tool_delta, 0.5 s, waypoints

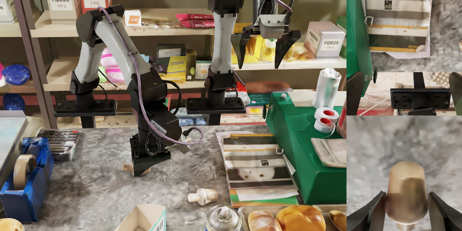R -87 674 710, 1 100 2, 19 2 -98, 43. L 222 384 778, 3 89 -45, -100 2 -4, 87. Camera 700, 1 57 82, 100 -2 0

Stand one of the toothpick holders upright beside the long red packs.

R527429393489510509487
